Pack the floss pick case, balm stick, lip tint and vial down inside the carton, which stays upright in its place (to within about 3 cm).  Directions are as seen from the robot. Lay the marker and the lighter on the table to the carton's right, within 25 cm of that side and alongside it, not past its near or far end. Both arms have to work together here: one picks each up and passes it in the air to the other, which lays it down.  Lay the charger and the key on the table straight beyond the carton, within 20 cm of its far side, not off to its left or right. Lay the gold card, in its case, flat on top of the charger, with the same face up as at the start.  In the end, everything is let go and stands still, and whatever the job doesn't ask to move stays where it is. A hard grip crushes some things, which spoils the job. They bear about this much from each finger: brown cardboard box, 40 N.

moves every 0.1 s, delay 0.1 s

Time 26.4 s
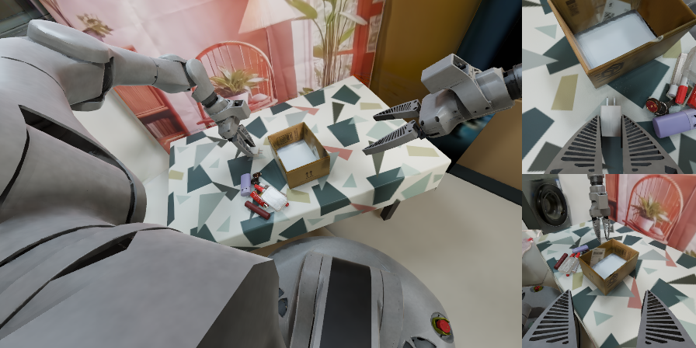C551 R546609351432563537546499589119e617568241 L455647393530595496485500401033e426515329 E525554

L541511552502478502500e554523515
L553516540499478500500e559529512
L553518524498482499500e553529506
L536518507497488500500e536521502
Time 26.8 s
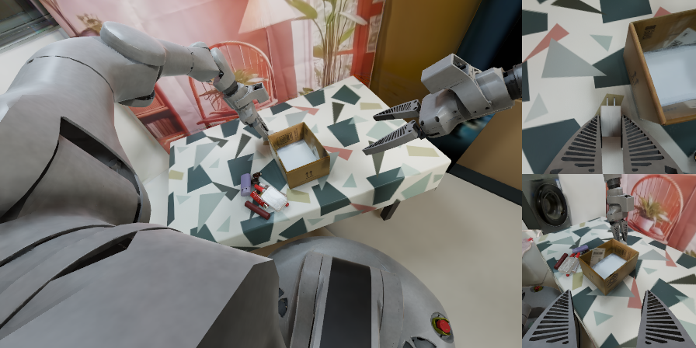C551 R546609351432563537546499589119e617568241 L473649413531595506514502401033e443521334 E525554

L514510501499495501500e516510500
L501505500
L498501501
L500498502
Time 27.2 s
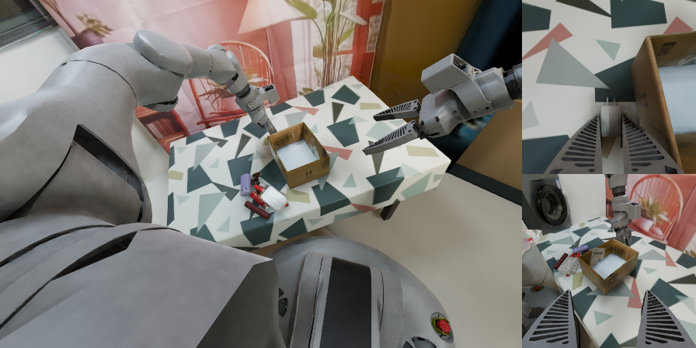C551 R546609351432563537546499589119e617568241 L479653413530595506521500402033e451526335 E525554

L499499502
L499499502
L498500501
hold
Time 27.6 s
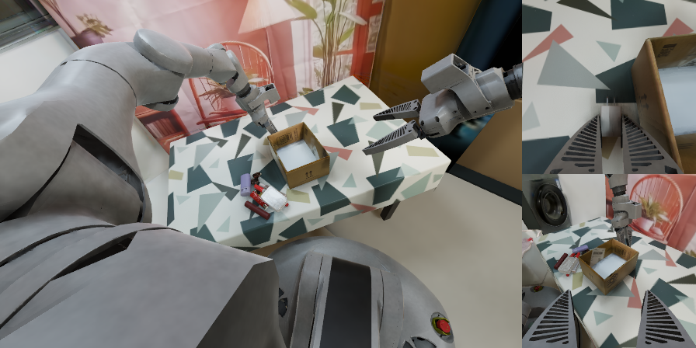C551 R546609351432563537546499589119e617568241 L479652414530595507521500402034e451526335 E525554

hold
L499503500
L499507500
L500508500
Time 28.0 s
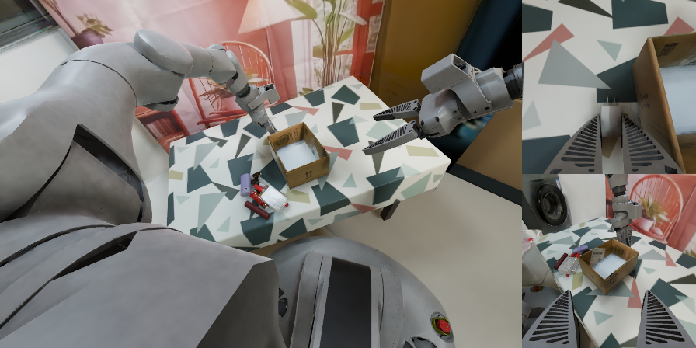C551 R546609351432563537546499589119e617568241 L479653414530595507521500402034e452526335 E525554

L502507498
L502507497
L502505498499500499514
L503502498499500499508
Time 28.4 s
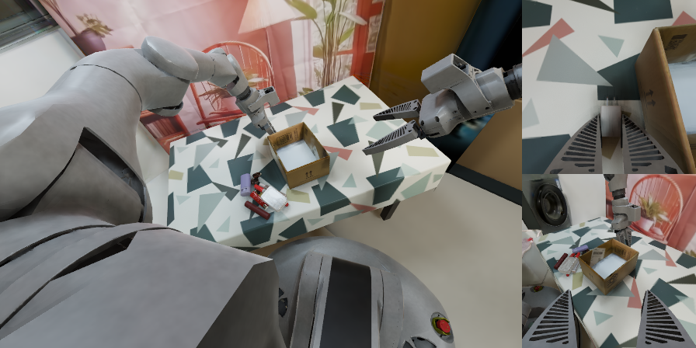C551 R546609351432563537546499589119e617568241 L478655415529595507522501402035e453529335 E525554

L503501498
L503501497
L502501498
L502500498
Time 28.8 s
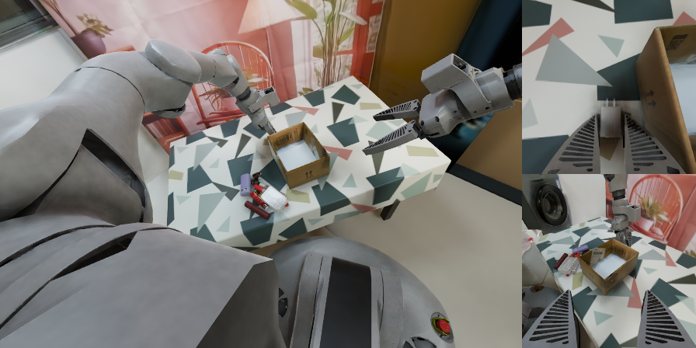C551 R546609351432563537546499589119e617568241 L478656415530595507522500402042e453529335 E525554

L501494498
L500488498
L496483502
L494483503
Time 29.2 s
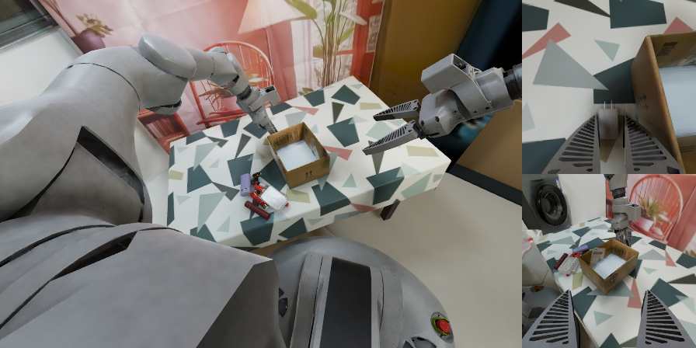C551 R546609351432563537546499589119e617568241 L480653413531595506521499402041e452527335 E525554

L494487503
L494494503
L495498503
L495500502
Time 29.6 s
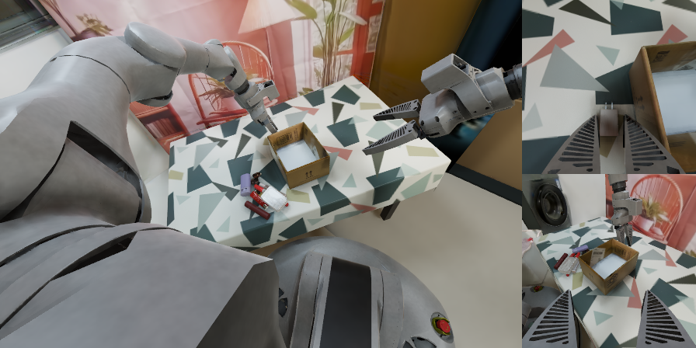C551 R546609351432563537546499589119e617568241 L480649413531595506521499402041e450523335 E525554

L495500502
L495501501
L495501501
L496500501
L498500501
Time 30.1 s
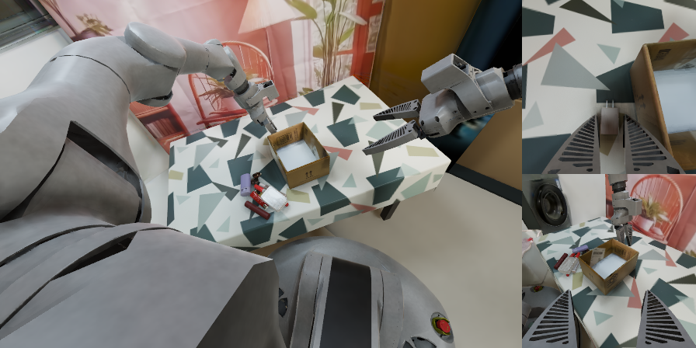C551 R546609351432563537546499589119e617568241 L479649414531595506522499402041e449523335 E525554

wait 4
L493498499e494495500
L477492495500500501500e480486498
L463485490e463475495
L461480485e453471491
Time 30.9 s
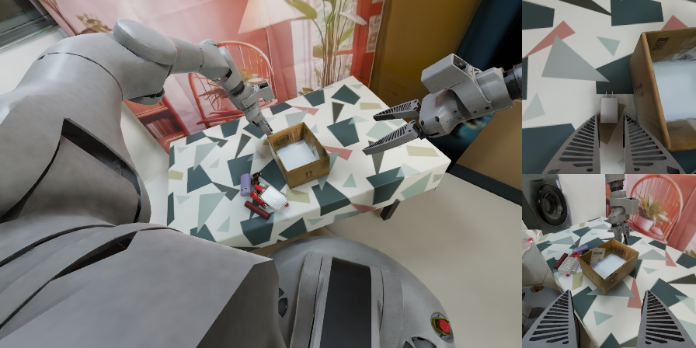C551 R546609351432563537546499589119e617568241 L472649412529596506521500402041e445520334 E525554

L469481483e455474488
L483485487500500498500e468483490
L494491495e485493495
L501496498
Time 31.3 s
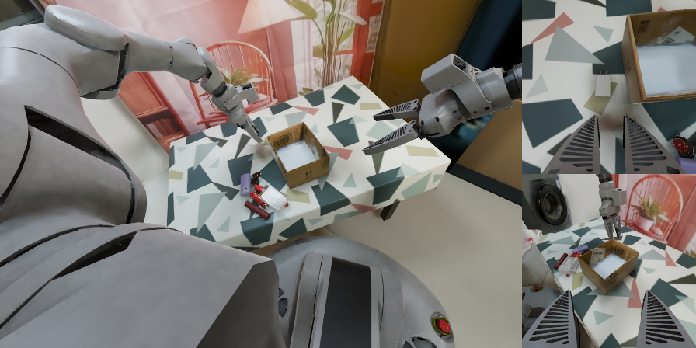C551 R546609351432563537546499589119e617568241 L461644406529595506521500402041e431512331 E525554

L503498498
L503498499
L502498499
L502498499
L502498499
L502499499
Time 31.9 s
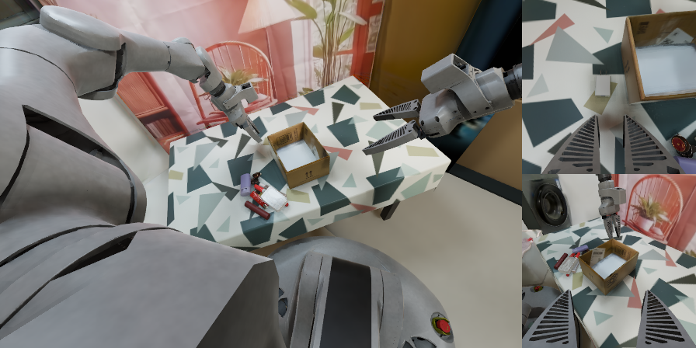C551 R546609351432563537546499589119e617568241 L461643406530595506521500402041e430511331 E525554

hold
hold
L500500496500502500500e497499499
L499501485500508501500e492495497
L499502469500516502500e486491493
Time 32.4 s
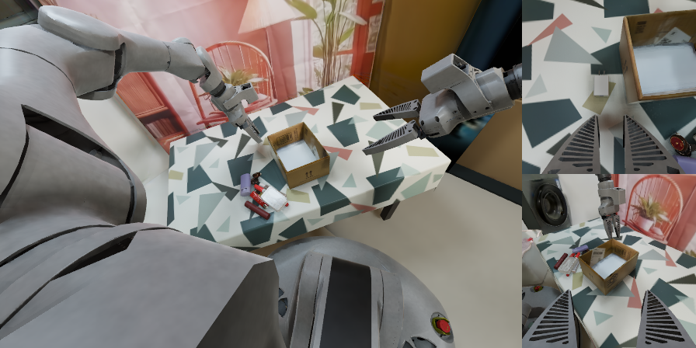C551 R546609351432563537546499589119e617568241 L461643404529595505519500402041e429511330 E525554

L500502453499524502500e479488490
L504500440499529502500e475486487
L507500428499533500500e472486484
L513496421498535498500e471487482
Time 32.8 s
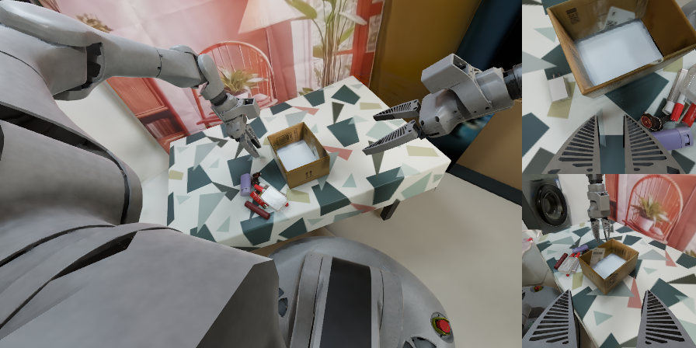C551 R546609351432563537546499589119e617568241 L461645384524597494483498401041e421507326 E525554

L517493420498535496500e473490482
L518492424499533495500e475493482
L517491433500529495500e478495484
L516491447500523495500e483497487
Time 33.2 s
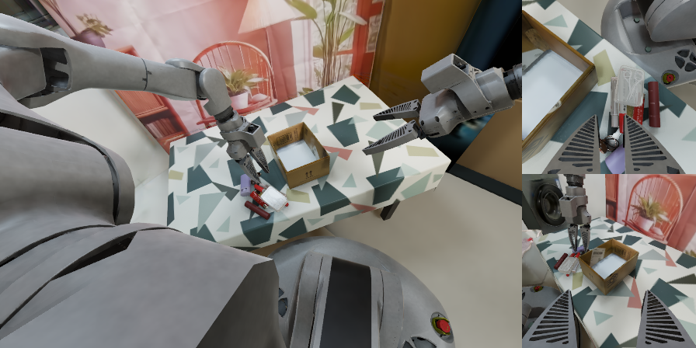C551 R546609351432563537546499589119e617568241 L466644353521596481440498420041e412503319 E525554

L511493467500514496500e490499492
L505496486500506498500e496500496
L502498496
L501500498
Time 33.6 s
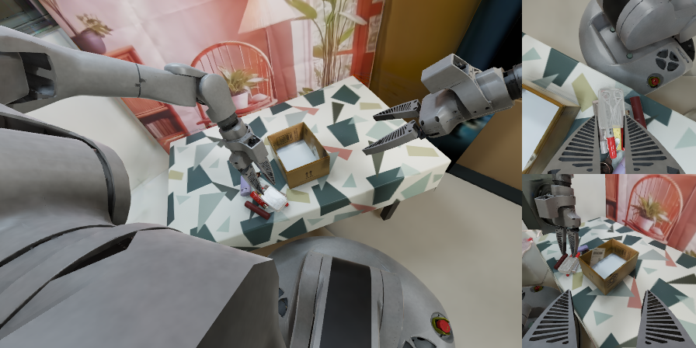C551 R546609351432563537546499589119e617568241 L469643342521595478427500431041e408502316 E525554

hold
hold
hold
L501501499500500500538
L501502499500500500538
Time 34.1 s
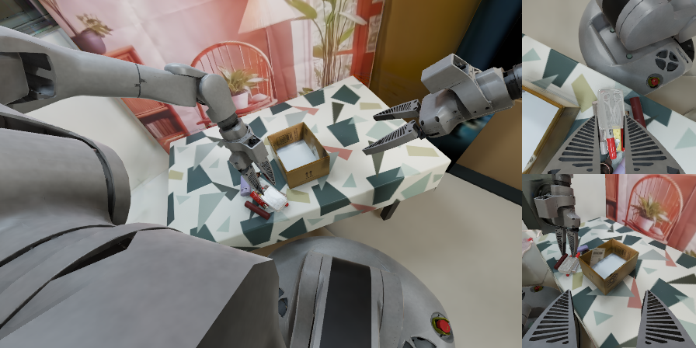C551 R546609351432563537546499589119e617568241 L469642342521595478427500432049e408503316 E525554

L501504498499500500522
L502506498
L503511497
L504514496
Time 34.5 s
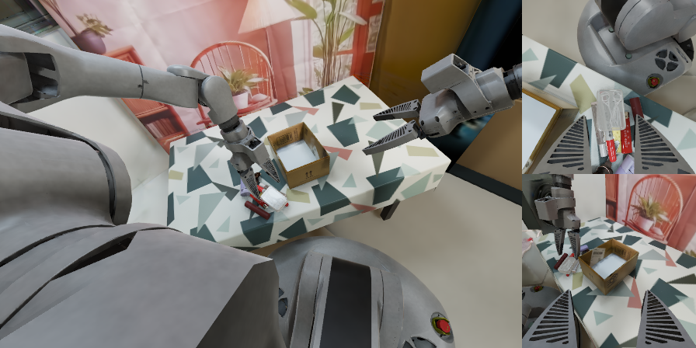C551 R546609351432563537546499589119e617568241 L470644341521595477426500432078e409503317 E525554

L503515496
L501511497
L501510498e500507502
L501510499
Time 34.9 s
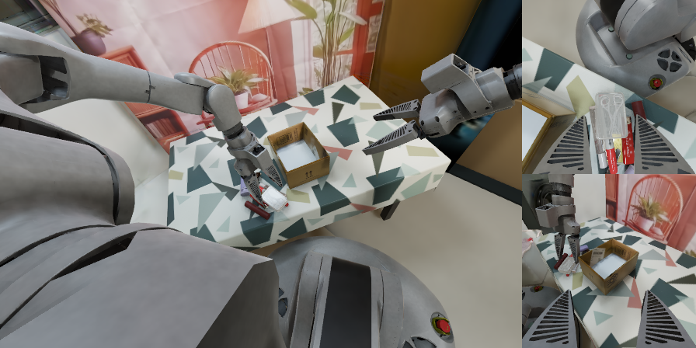C551 R546609351432563537546499589119e617568241 L472648340521595477426500432079e410505319 E525554

L499511497
L499509498
L499505501500499500495
L499503502500499500495
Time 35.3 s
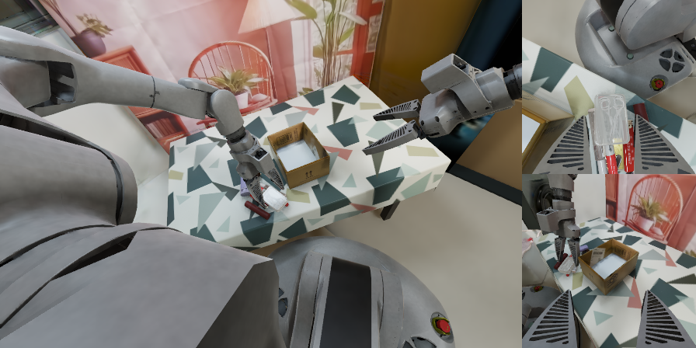C551 R546609351432563537546499589119e617568241 L472651338521595477427500432078e411507320 E525554

L500501502501499500490
L500501501501500500490
L500501501500500500490
L499501501500499500490
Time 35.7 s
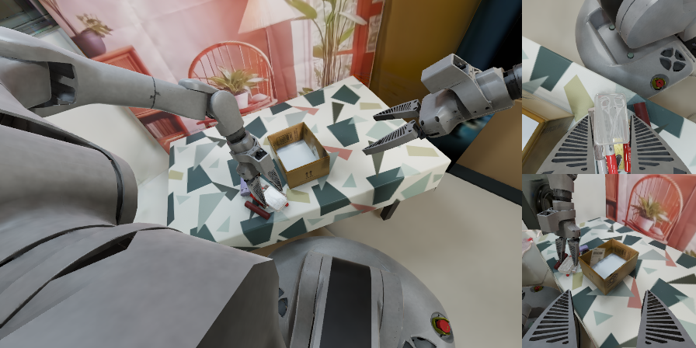C551 R546609351432563537546499589119e617568241 L472652339521595477427500432063e411507320 E525554

L500500500500499500490
L501500500500500500490
L500500500500500500490
L500500500500500500495
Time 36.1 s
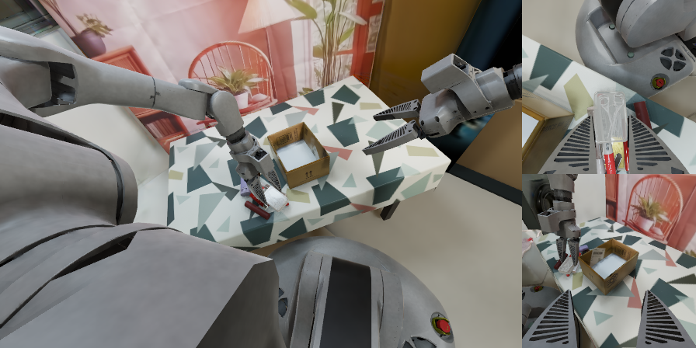C551 R546609351432563537546499589119e617568241 L472652339521595477427500432057e411507320 E525554

L500500500500500500495
L500494500500500500495
L500488500500500500505
L500484500
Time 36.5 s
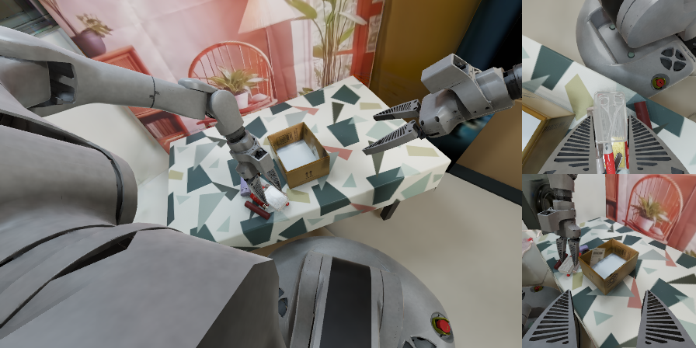C551 R546609351432563537546499589119e617568241 L472651339521595477427500432057e410507319 E525554

L500483500
L499483500
L499487500
L500493500
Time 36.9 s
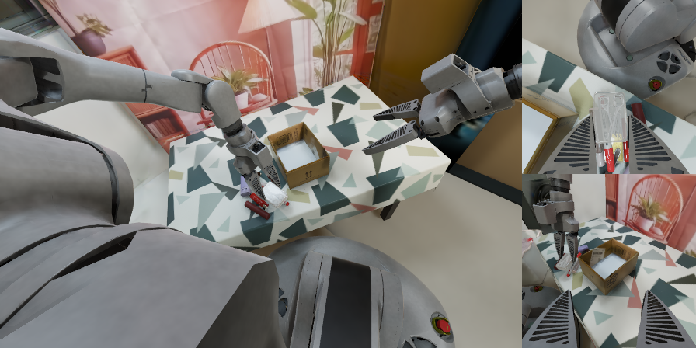C551 R546609351432563537546499589119e617568241 L472645339521595477427500432057e408504317 E525554

L499497499
L499499499
hold
hold
L498500499
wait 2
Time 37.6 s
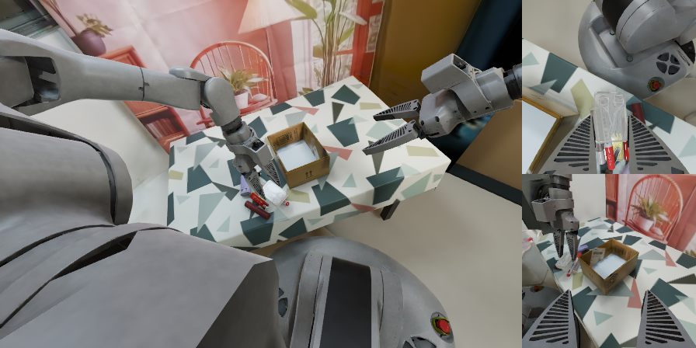C551 R546609351432563537546499589119e617568241 L472644339521595477427500432057e407504316 E525554

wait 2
L502493503501499500500e498496497
L506476509502495500500e494488492
L511454514503492500500e489479484
L515438516504490500500e486474478
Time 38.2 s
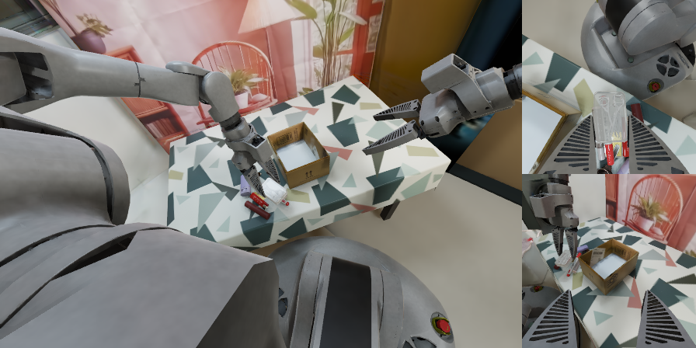C551 R546609351432563537546499589119e617568241 L472638340521595479430500429057e406501314 E525554

L516434511504490499500e484475475
L513441504503492499500e486480476
L510459502502495499500e490487483
L505481502e495495492
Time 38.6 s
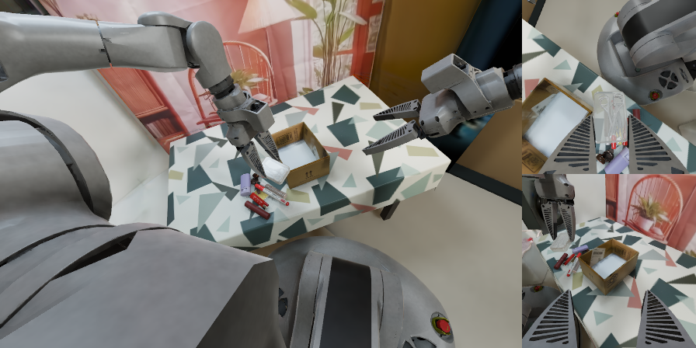C551 R546609351432563537546499589119e617568241 L477617343523596484439502421057e401493306 E525554

L502495500
hold
hold
hold
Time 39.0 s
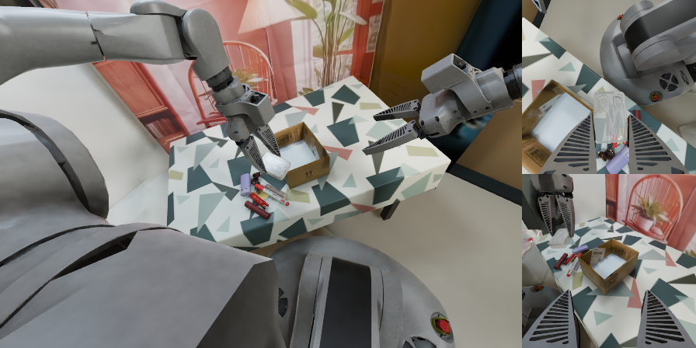C551 R546609351432563537546499589119e617568241 L478614343524596485440502420057e401492305 E525554

L503500501500499499500e500501500
L510503505500496497500e503501503
L520507513499491494500e507500508
L525512521499487493500e511501512
L527517528500483493500e514502516
L528522534500480493500e517504518
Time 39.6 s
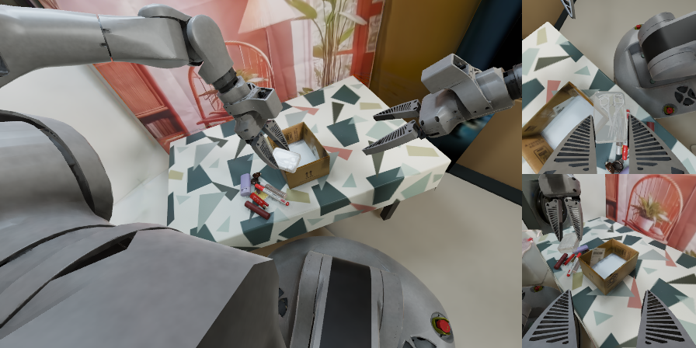C551 R546609351432563537546499589119e617568241 L487616349534593489452507412057e403492308 E525554

L526526540501478493500e520507521
L520532544501476495500e521510522
L513536546501476497500e523513522
L504541545501476499500e523516522
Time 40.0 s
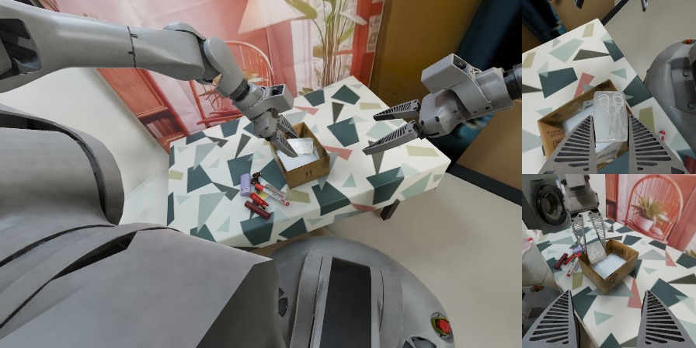C551 R546609351432563537546499589119e617568241 L497624367545589504484512402057e410495315 E525554

L497543540502476501500e522517520
L492542535502478502500e521518518
L488539527501481503500e519517515
L486534521501485504500e516516512
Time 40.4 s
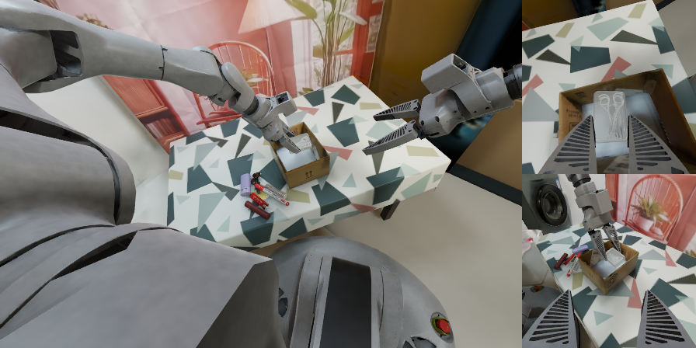C551 R546609351432563537546499589119e617568241 L497639383542589520516515402057e418501323 E525554

L488527514501489504500e512513509
L492518507501493502500e507509505
L496509502e503504502
L499503502
